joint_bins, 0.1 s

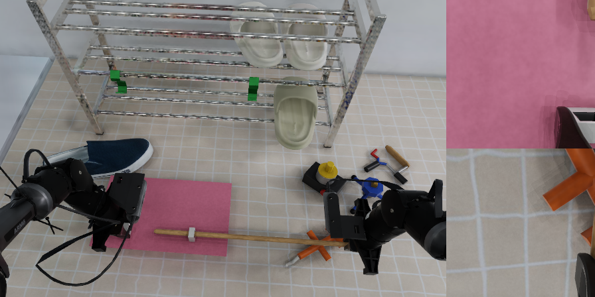R joints 8 93 -52 6 49 -86, 286 -236 57, 9 10 -99, 100 1 10, 9. L joints 0 93 -54 -18 56 101, 281 246 58, 0 -25 -97, -100 0 0, 22. Camera 10 11 764, 58 5 -81, 8 -100 0

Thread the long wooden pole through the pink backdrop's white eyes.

129 129 127 128 128 130 0 127 128 128 128 128 127 0
